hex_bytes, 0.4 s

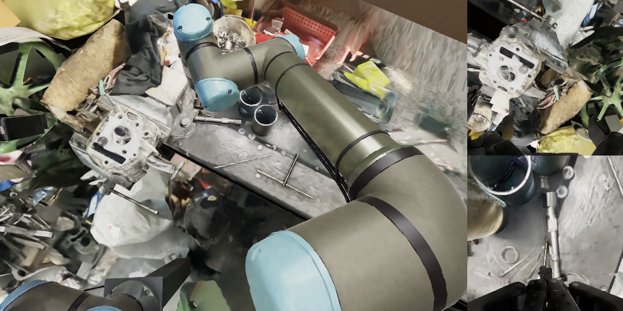R -61 715 377, 1 100 0, -18 0 -98, 0. L -329 389 163, -2 87 49, -100 1 -6, 87. Camera 815, 3 96 28, 100 -3 0

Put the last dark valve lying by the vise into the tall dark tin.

7E77F68EC7FF8017E6FF7800800800800800800000
